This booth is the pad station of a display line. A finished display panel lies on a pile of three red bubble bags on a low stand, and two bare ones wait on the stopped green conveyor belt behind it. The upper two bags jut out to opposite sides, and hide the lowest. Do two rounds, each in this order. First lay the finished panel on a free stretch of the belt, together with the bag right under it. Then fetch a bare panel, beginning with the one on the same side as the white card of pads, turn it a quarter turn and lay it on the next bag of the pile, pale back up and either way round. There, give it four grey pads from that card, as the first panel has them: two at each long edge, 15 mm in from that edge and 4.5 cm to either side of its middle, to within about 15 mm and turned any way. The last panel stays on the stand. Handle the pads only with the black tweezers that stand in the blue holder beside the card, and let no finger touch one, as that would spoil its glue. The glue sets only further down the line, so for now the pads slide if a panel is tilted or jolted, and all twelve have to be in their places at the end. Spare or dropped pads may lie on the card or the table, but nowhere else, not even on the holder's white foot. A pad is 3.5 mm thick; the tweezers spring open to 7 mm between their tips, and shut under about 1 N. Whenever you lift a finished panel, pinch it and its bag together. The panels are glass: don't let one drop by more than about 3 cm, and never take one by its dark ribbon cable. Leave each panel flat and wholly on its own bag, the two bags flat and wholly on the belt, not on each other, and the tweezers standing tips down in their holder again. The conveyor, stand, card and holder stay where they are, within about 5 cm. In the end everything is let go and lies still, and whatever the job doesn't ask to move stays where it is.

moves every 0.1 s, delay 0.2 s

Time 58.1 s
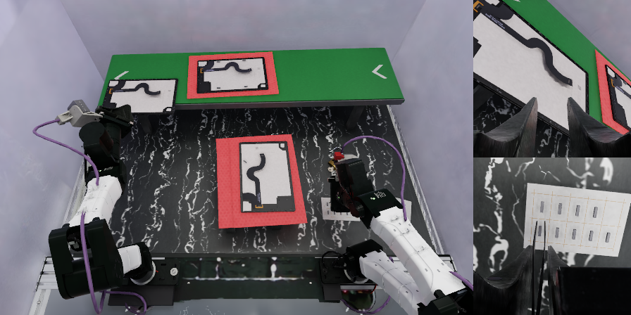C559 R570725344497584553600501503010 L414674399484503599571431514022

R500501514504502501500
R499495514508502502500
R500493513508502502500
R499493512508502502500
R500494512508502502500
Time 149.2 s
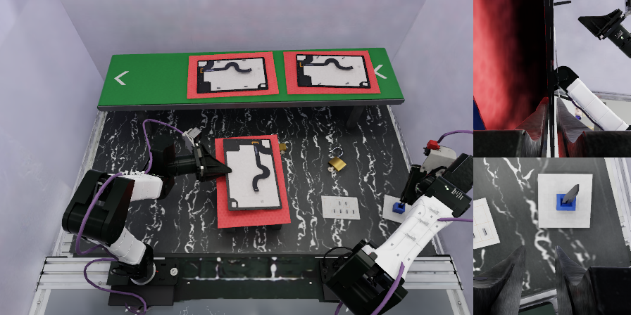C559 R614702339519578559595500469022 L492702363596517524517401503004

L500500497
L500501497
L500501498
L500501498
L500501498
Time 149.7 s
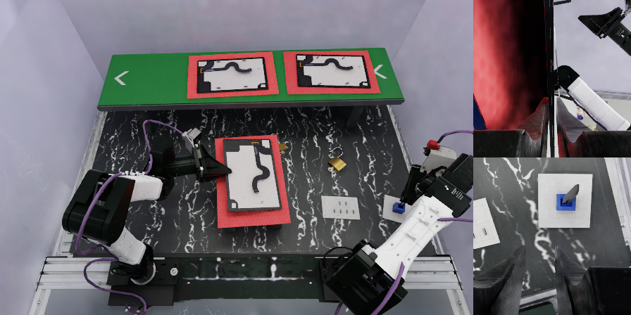C559 R614702339519578559595500469022 L492702362596516524516401501004

L500501498
L500501498
L500501498
L500501498
L500501498499501502519
L501501498499501505519
L501501499498501509517
L502497502499500511500
L502492506501499512500
L500494507501497512500
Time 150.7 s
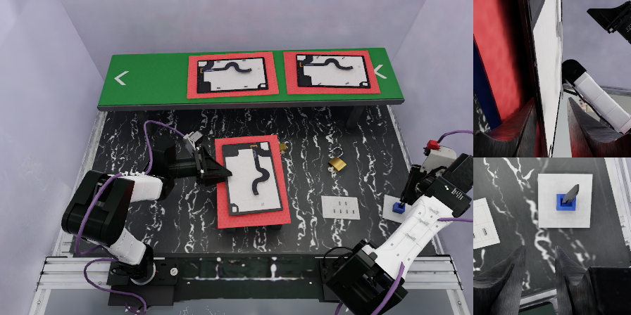C559 R614702339519578559595500469022 L492705360596521520521402503022

L497497508500496510500
L494499508499495508500
L491497509500495506500
L489494511501494504500
L487490512502494503500
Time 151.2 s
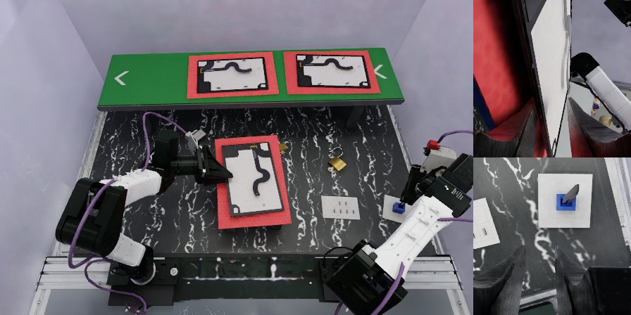C559 R614702339519578559595500469022 L492705358594530516530405502022

L485490512502494502500
L481490511502494502500
L477490510502495501500
L479484512502495501500
L483479514502495501500
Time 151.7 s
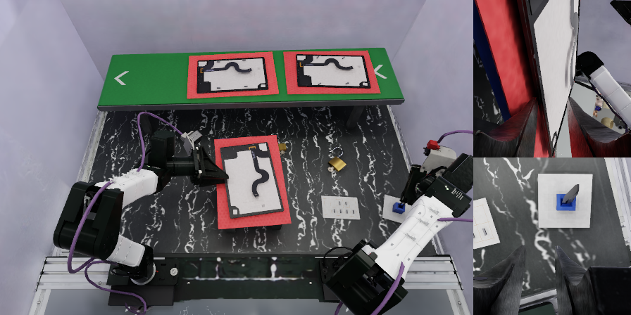C559 R614702339519578559595500469022 L489706358593533517533406503022

L485467517502493501500
L483457520502491501500
L473455524504487504500
L466457527507483507500
L454474531512479515500
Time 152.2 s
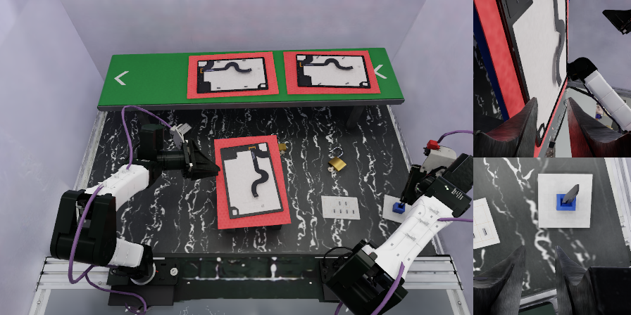C559 R614702339519578559595500469022 L482698363592532523533405502022

L445490535516475523500
L431503537519471532500
L420507537520469539500
L415506531519470541500
L414502525516472542500
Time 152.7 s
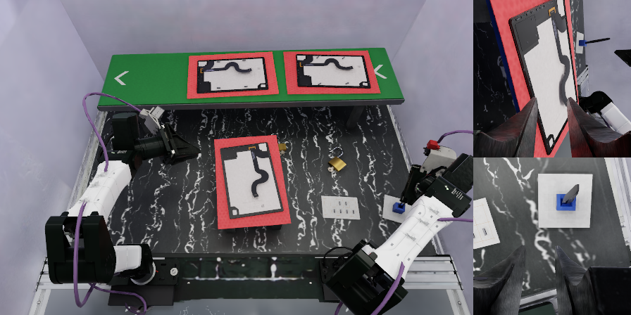C559 R614702339519578559595500469022 L469689371581537545545411493022

L429500517511477535500
L443499511507482528500
L462498507504487519500
L473496505502490513500
L480493505501491508500
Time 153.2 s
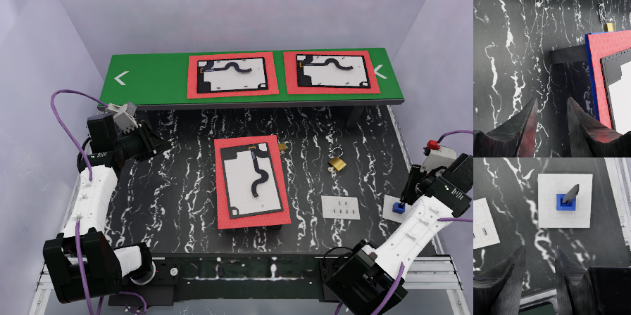C559 R614702339519578559595500469022 L444692378548552571578438493022

L483491505501491506500
L485489506502491505500
L485489506502492504500
L487489505502493503500
L490493503501494502500
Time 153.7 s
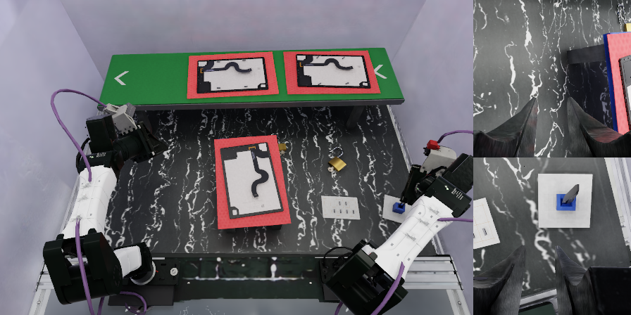C559 R614702339519578559595500469022 L442693378542555572582444495022

L495499501500496501500
L499502500
L501503500
L502502500
L502502499
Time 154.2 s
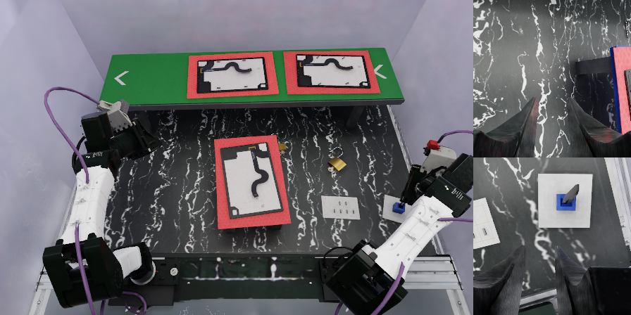C559 R614702339519578559595500469022 L438690380536555576585447498022

L502502499
L501502499
L501502499
L501502499
L502502499
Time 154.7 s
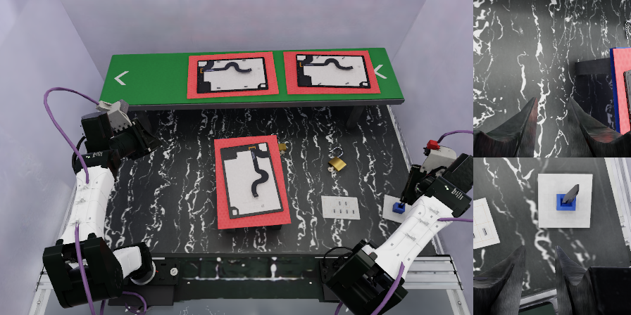C559 R614702339519578559595500469022 L438690380536555576584446499022

L502502499
R503501502498500501512 L501502500
R505501503495500502512 L501502500
R511503507489500504509 L501502500
R517502510485500505500 L501502500
R523501513480500505500 L501502500
R525501513477500505500 L500502500
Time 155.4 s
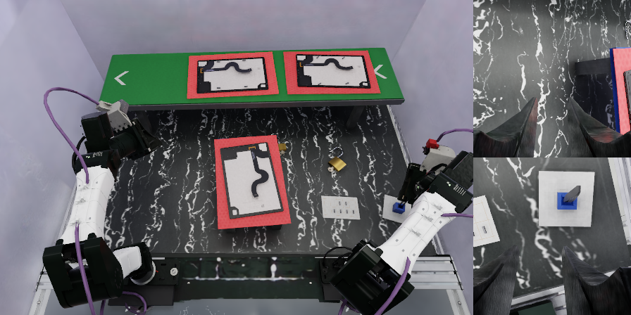C559 R615703340516582555595501470034 L438690380536555576584446499022

R524507510476500505500
R523511508476500505500
R514532500482501504500
R506547494488501502500
R500554491494501500500
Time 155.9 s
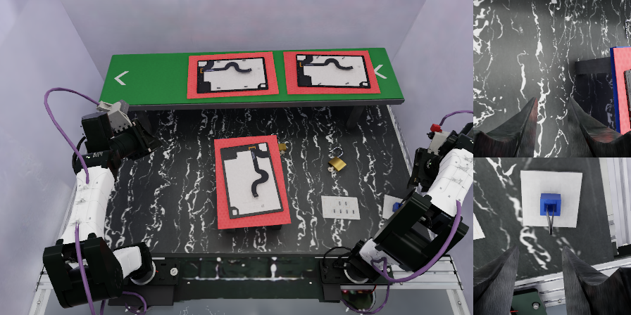C559 R624708347507595531596503471034 L438690379536555575584446499022

R501555494
R506541501501501497500
R509529505502500496500
R509515506502500496500
R508507505502500497500
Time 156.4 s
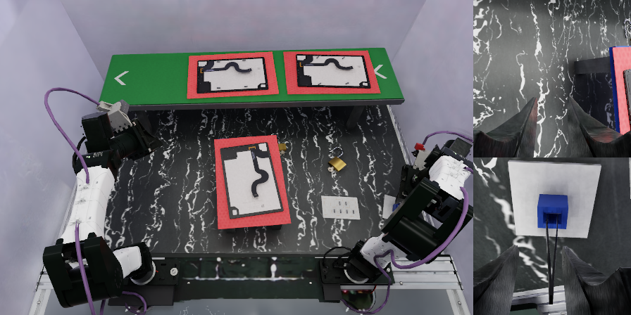C559 R622726343502597522595505470034 L438690380536555575584446499022

R506503502
R503503500
R502503498
R501503497
R501503497
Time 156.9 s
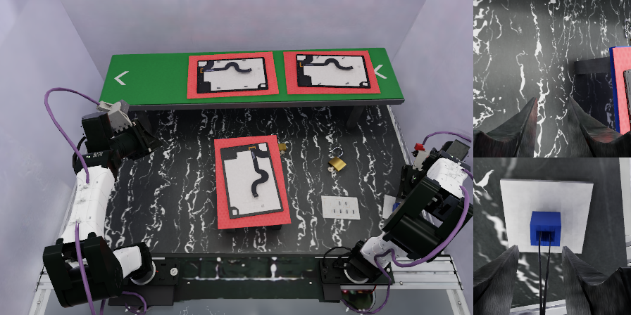C559 R624729345506596526595502470034 L438690380536555575584446499022

R501503498
R501502498
hold
hold
hold
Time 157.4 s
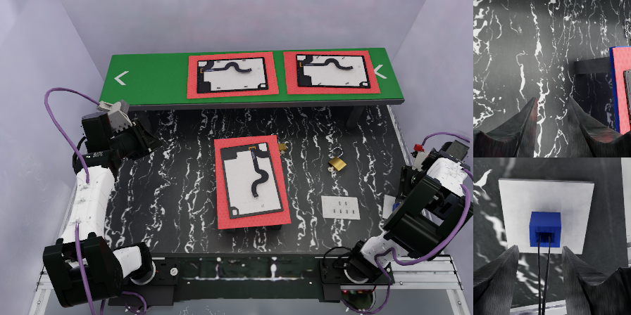C559 R624730344505597525595503470034 L438690380536555575584446499022

hold
R500502499
R501504498
R501505498
R502504499
R503503500
R503502500
R502501500
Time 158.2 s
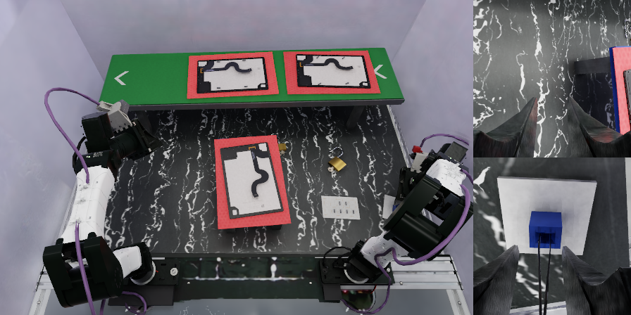C559 R623731344505597524596502471034 L438690380536555575584446499022

R502501500
hold
hold
hold
hold
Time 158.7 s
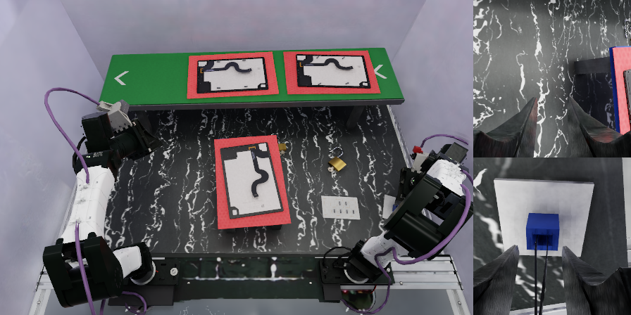C559 R624732344505597524596502471034 L438690380536555575584446499022

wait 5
R500499500
hold
hold
hold
hold
R500499500500500500466
R500499500500500500466
R500499500500500500477
R501500499499500499495
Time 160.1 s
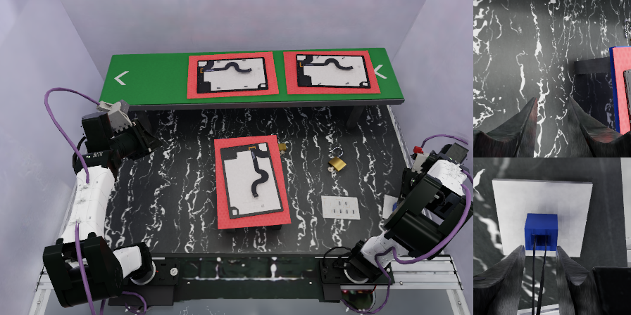C559 R624732344505597525596502471015 L438690380536555575584446499022

R501500499499500499495
R501500499499500499495
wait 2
R501493500
R501487501
R502471503
R503456507
R500453507506500498495
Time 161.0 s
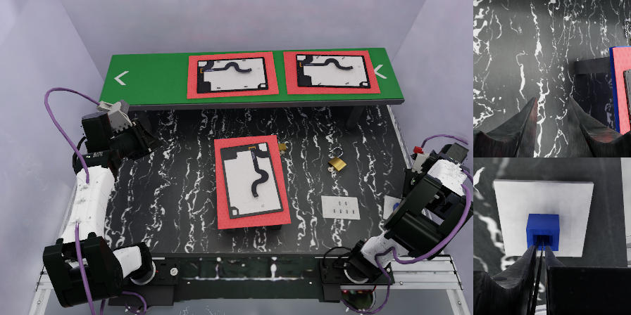C559 R624731343505597523596502470006 L438690380536555575584446499022

R494458504511500497495
R485474497516500495495
R482484495521500493495
R480496495524499492495
R484498500527499491495
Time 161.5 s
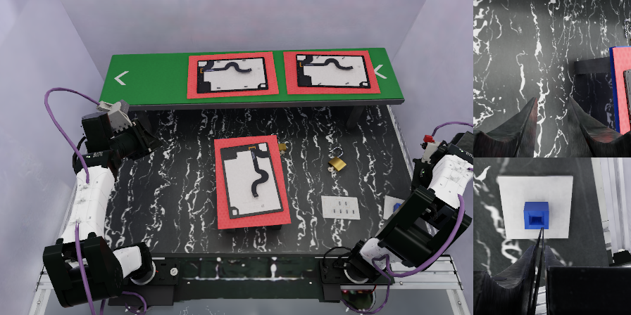C559 R625718344513594530595497470006 L438690380536555575584446499022

R489495506530498489495
R491493510531497488495
R492499511527497491495
R493506512523497494495
R495515512513497501495
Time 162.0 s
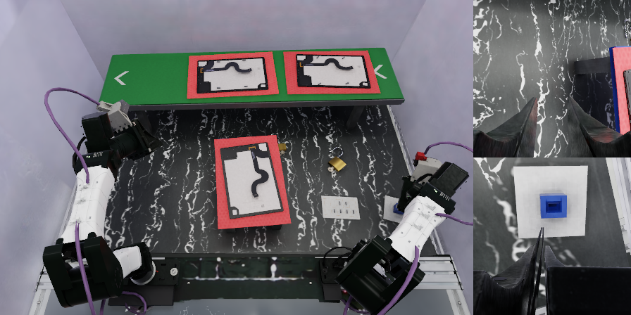C559 R619720339525581553594493467006 L438690380536555575584446499022

R496521511506497505495
R498518512503497507495
R499517511502497506495
R498510510504498504495
R499502509505498502495
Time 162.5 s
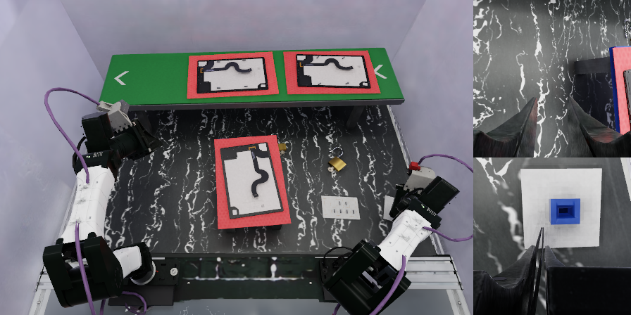C559 R617728339523578558595496468006 L438690380536555575584446499022

R500495510507498500495
R500494510507498500495
R499495510506498500495
R499495509506498500495
R499496508505498501495
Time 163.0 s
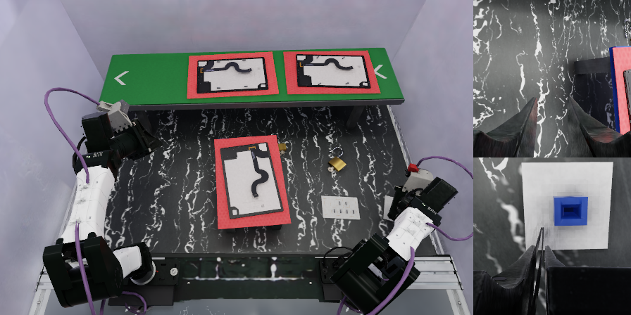C559 R617731339521580557595499468006 L438690380536555575584446499022

R498497506504499501495
R498499503
hold
hold
hold
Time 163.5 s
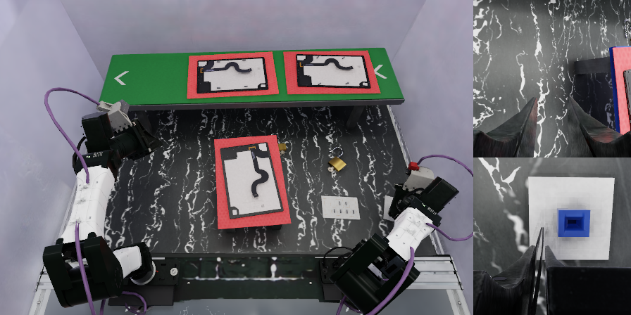C559 R616730341519577561595500470006 L438690380536555575584446499022

hold
hold
R501503498499501501495
R502506497498501502495
R502507497497501502495
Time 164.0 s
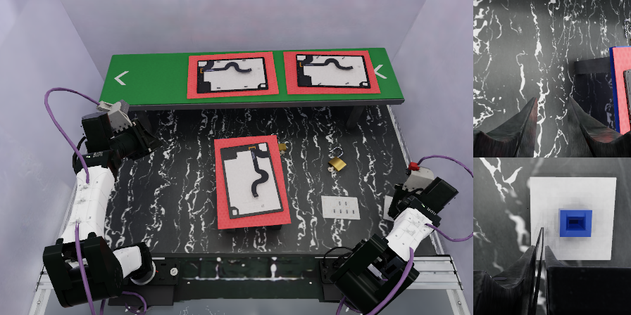C559 R616730341519577561595501469006 L438690380536555575584446499022

R502508497497501503495
R501507497497501502495
R502504498
R502502499
R502502499
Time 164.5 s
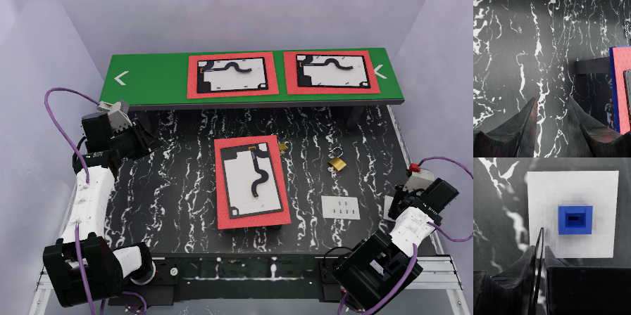C559 R616732341518578560595503468006 L438690380536555575584446499022

R502502499
R502502499
R501502499
R501502498
R501502498
R500502498
R500502498
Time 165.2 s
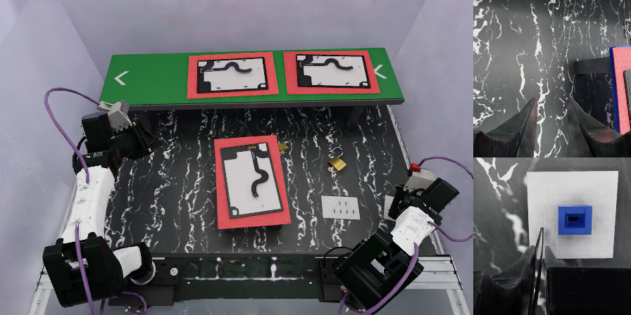C559 R617732341518578560595503468006 L438690380536555575584446499022

R500501498
R500501498
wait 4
R500501499499499500514
R500501499499499500505
hold
R499499499500499499495
hold
hold
hold
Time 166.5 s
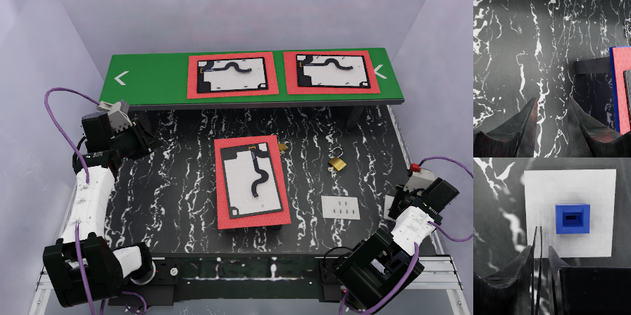C559 R617732341519578559595502467011 L438690380536555575584446499022

hold
hold
hold
hold
R499501500500500501514
R499501500500501502514
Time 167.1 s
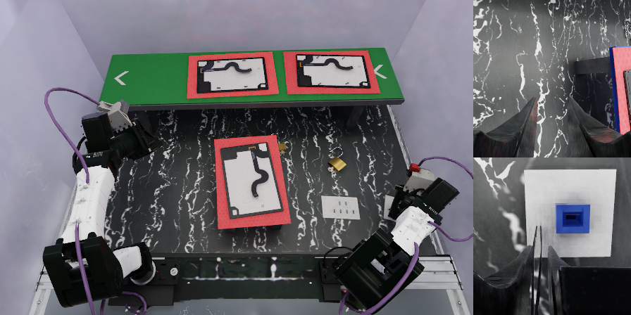C559 R617732341519579559595501468010 L438690380536555575584446499022

R500501500500501502511
hold
hold
hold
R500499502
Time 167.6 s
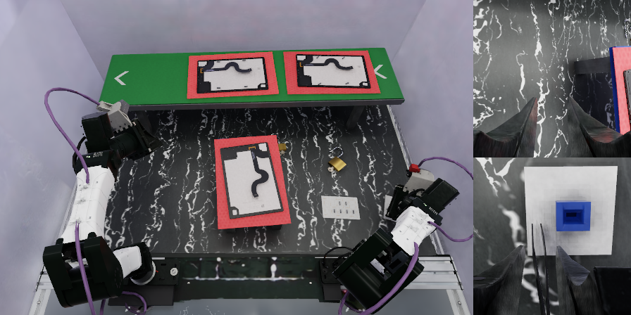C559 R617732340518579558595502468024 L438690380536555575584446499022

R500498502
R500498502
R500498502
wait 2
R499500501501500500486
R499500501501499499486
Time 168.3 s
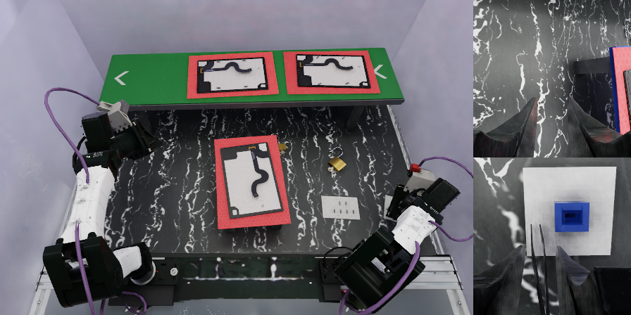C559 R617732340518579558595502468024 L438690380536555575584446499022

R499500501501499500489
hold
hold
hold
R501501499500500499512
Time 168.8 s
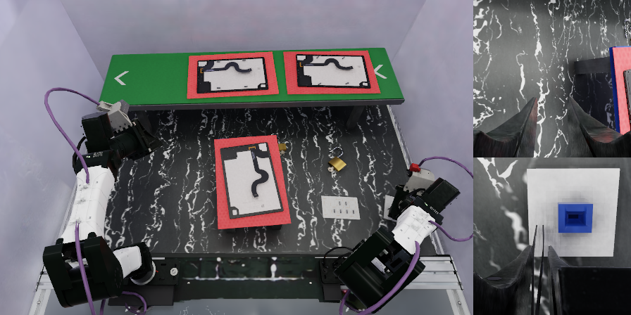C559 R617732341517579559595503468010 L438690380536555575584446499022

R501501499500501499512
R501501499500501499509
hold
hold
hold
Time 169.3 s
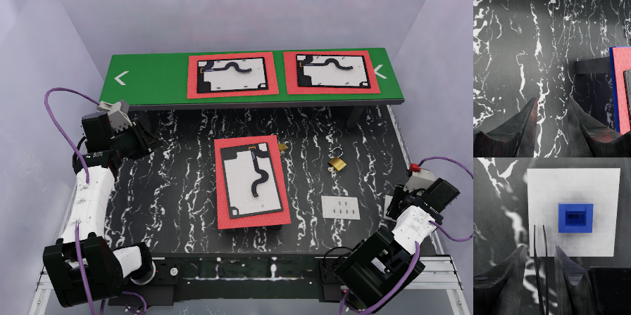C559 R616732341517579559595503468022 L438690380536555575584446499022

R501500499499500499488
R501500499499500499488
R500501499499500500491
hold
hold
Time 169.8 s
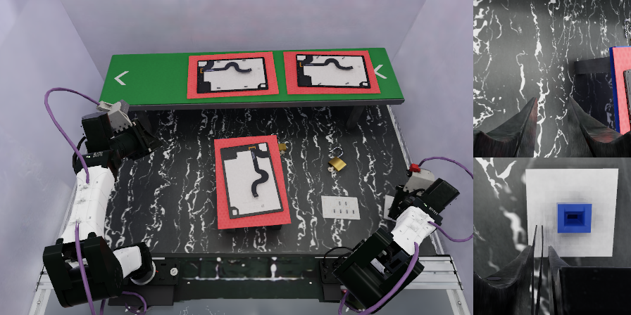C559 R617732340518579559595502468010 L438690380536555575584446499022

hold
R500497501501499499500
R501494501502500498500
R503488503504500495500
R504482504506500493500
R492477505507496492500
R480475506507493492500
R454481505503488496500
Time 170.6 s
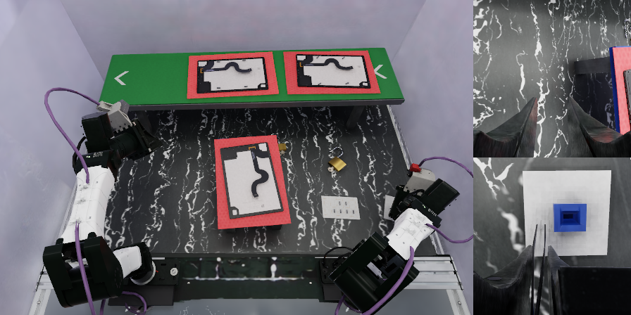C559 R618730340522576561595499468010 L438690380536555575584446499022

R435488505500484501500
R428500500494484506500
R432508493489488508500
R457517488485496508500
R479520487483502507500
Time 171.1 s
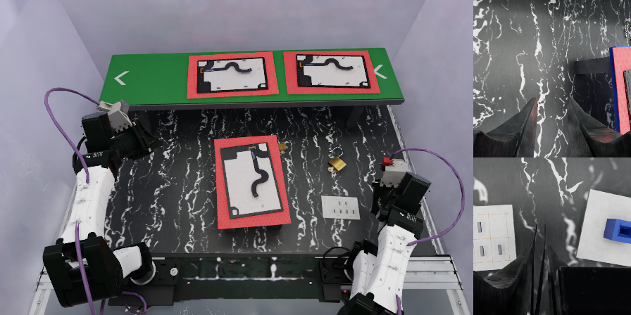C559 R598723344511572569599494490010 L438690380536555575584446499022

R498516490487507504500
R502511494490506503500
R501502499497503501500
R501497502
R501495504
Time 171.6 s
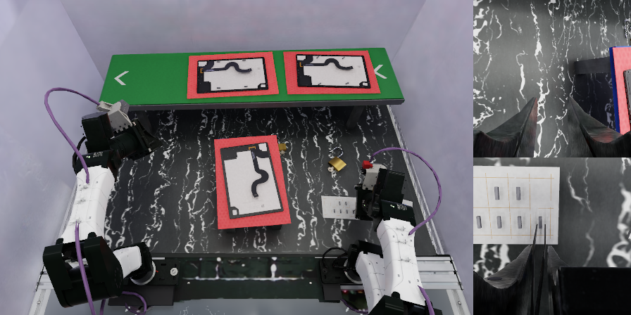C559 R589731339504584554600500494010 L438690380536555575584446499022

R501495504
R501495504
R500495504
R500495504
R501495504
R501495504
R501495503
R500495504
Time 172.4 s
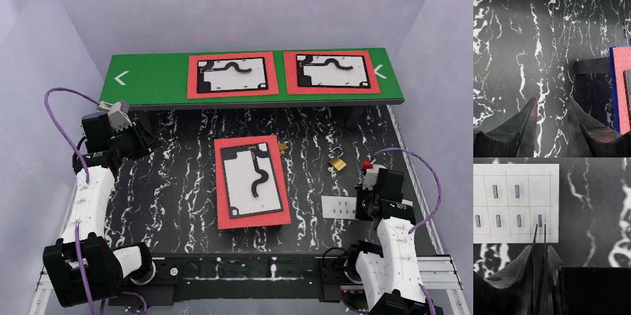C559 R589731339504585553600500492010 L438690380536555575584446499022

R501495503
R501496503
R501496503
R500498502
hold
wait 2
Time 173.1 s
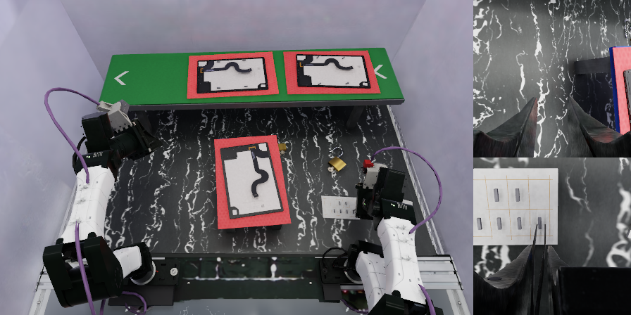C559 R590730340504584554600500492010 L438690380536555575584446499022

R499502500499499500500
R498504500497499501500
R498504500
R499503500
R499502500
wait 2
R499503501499499501500
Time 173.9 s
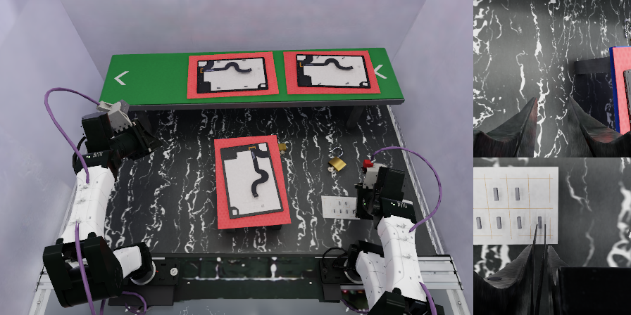C559 R590731340504585552600501492010 L438690380536555575584446499022

R499506501497499501500
R499508501496499501500
R499509501496499501500
R499505502
R499503501
R499503500
R498503499
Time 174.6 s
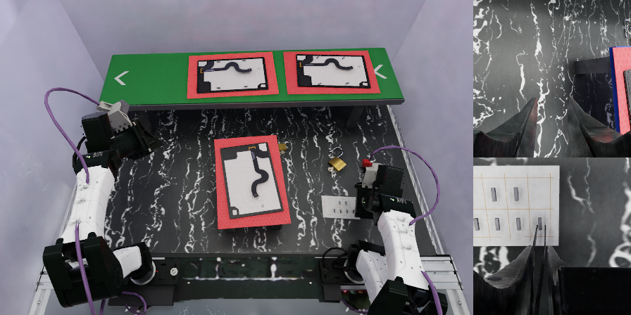C559 R590733340503587549600501492010 L438690380536555575584446499022

R499503499
R499503499
R499503499
R499503499
R499502498
R499503498
R499503498
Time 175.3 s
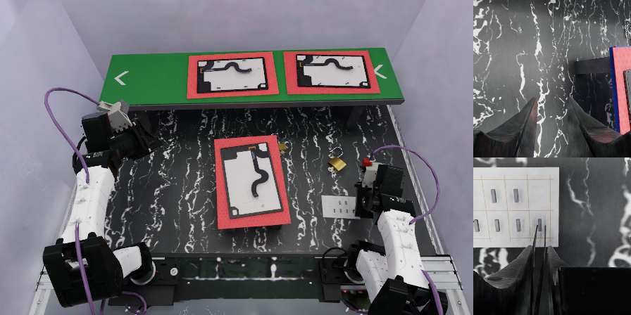C559 R590733341503587550600501492010 L438690380536555575584446499022

R499502498
R499502497
R499502497499500500490
R499502497499500500490
R499503497498500500493
R499502497498500500493
R500502497499500500493
R499502497
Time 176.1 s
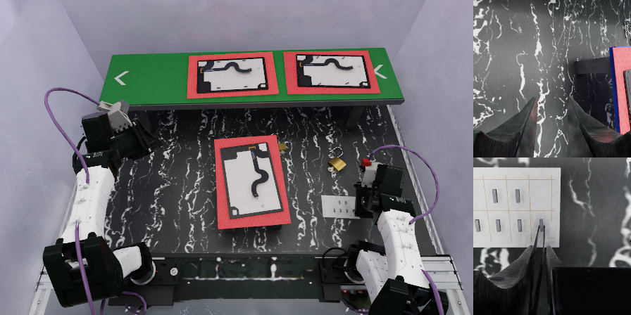C559 R589733341502587550600501493008 L438690380536555575584446499022

R499502497
R500499498501500500493
R500496500503500500493
R501486503509500498493
R502476507514500497493
R490455507517496498493
R478440506517493500493
R464427502513488503493
R459417501512488506493
R458418496509489508493
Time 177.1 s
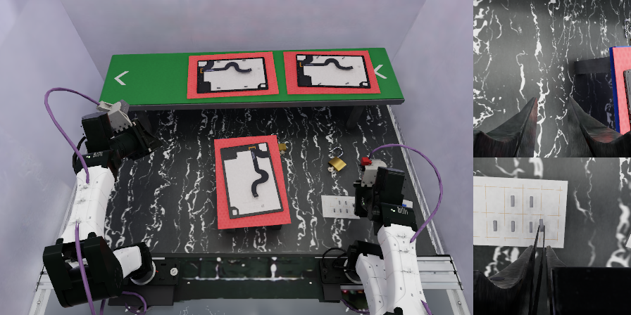C559 R585722342500578563600499500008 L438690380536555575584446499022

R458423492507490508493
R457426491505490508493
R457426493505490507493
R450437501504489505493
R443447508504488504493
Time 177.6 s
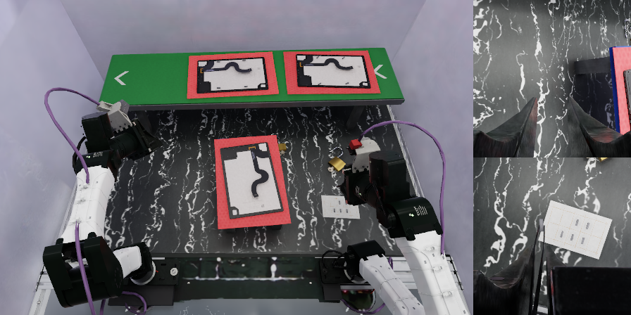C559 R566691342477567570596505526008 L438690380536555575584446499022

R435468518503487501493
R431480526503488500493
R427486534505487500493
R422483538507485502493
R417478539509483505493
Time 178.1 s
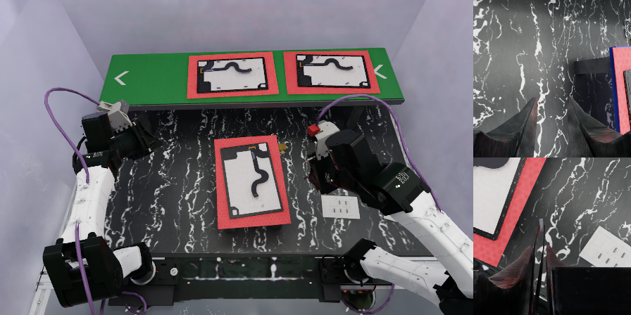C559 R541681344461571559586505551008 L438690380536555575584446499022

R414474538510480506493
R412473536510478506493
R412476535509476505493
R429489529506481503493
R445500523503485501493
